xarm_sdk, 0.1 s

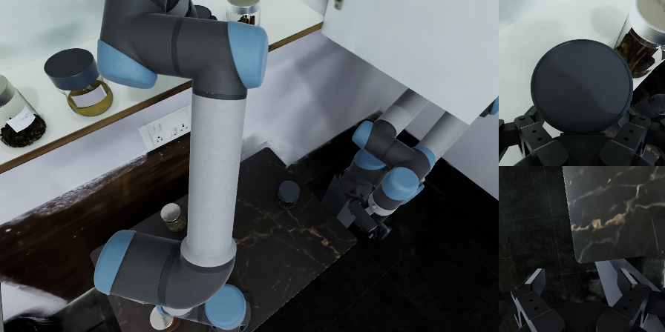R -134 -109 238, 1 1 -100, 97 -25 0, 85. L 370 105 770, 35 -45 -82, -78 -63 1, 82. Camera -127 409 1151, 39 -37 -84, -69 -72 0
right.set_servo_cartesian([-133.5, -108.8, 238.4, 179.9, -0.8, 75.6])
right.set_gripper_position(850)
left.set_servo_cartesian([370.1, 104.8, 770.5, 179.5, -34.6, -50.8])
left.set_gripper_position(823)

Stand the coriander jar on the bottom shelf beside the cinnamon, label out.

right.set_servo_cartesian([-133.4, -108.7, 238.6, 179.9, -0.7, 75.7])
left.set_servo_cartesian([374.9, 102.8, 763.7, 179.4, -34.6, -50.6])
left.set_gripper_position(424)
